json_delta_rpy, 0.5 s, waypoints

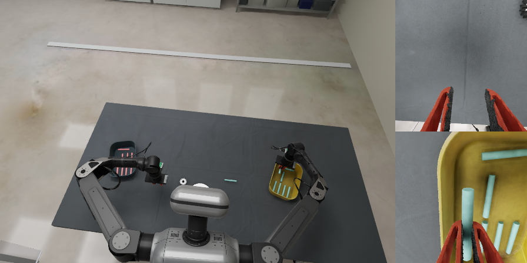R 534 -461 99, 2 0 -100, -30 -95 0, 9. L 338 228 167, 0 1 -100, -2 -100 -1, 30. Camera -107 -3 1363, 56 4 -83, 9 -100 2

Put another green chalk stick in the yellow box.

{"right": {"position": {"x": -5.7, "y": -7.7, "z": -79.8}, "rotation": {"roll": 0.1, "pitch": 1.0, "yaw": -2.5}, "grip": 0.00}, "left": {"position": {"x": 0.0, "y": -0.1, "z": 0.0}, "rotation": {"roll": 0.0, "pitch": 0.0, "yaw": 0.1}}}
